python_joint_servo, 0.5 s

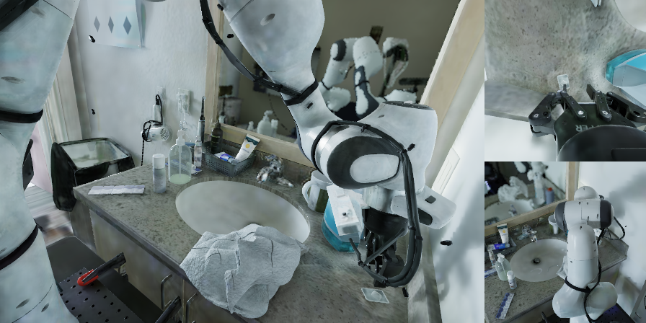R joints -20 24 -24 -120 13 151 16, 443 -449 35, 9 -15 -98, 94 35 3, 53. Camera -35 -369 403, 80 45 -39, 53 -84 11
arm.servo_j([-0.356, 0.414, -0.426, -2.086, 0.225, 2.631, 0.271])
arm.gripper.move(0.053)

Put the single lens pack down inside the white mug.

arm.servo_j([-0.351, 0.397, -0.446, -2.106, 0.192, 2.624, 0.286])
arm.gripper.move(0.054)
